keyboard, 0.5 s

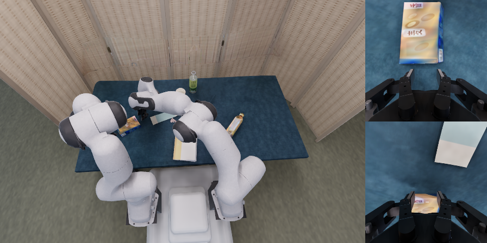R -318 1120 688, -28 94 -19, 56 0 -83, 44. L -497 1124 566, 28 94 19, 56 -1 -83, 44. Camera 1174, -2 87 50, 100 2 0

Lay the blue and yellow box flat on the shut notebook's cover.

R> f1
